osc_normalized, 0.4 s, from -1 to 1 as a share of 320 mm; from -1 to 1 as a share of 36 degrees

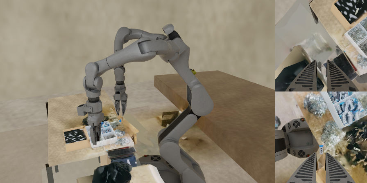R 350 -27 64, 0 0 -100, 99 -13 0, 29. L 446 494 146, 0 0 -100, -31 -95 0, 32. Base. Camera 215 1646 855, 0 -94 -34, -100 0 0

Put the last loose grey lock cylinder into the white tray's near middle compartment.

[0.002, -0.007, -0.067, 0.000, 0.000, 0.000, 0.49, 0.000, 0.000, 0.000, 0.000, 0.000, 0.000, 0.46, 0.000, 0.000, 0.000]
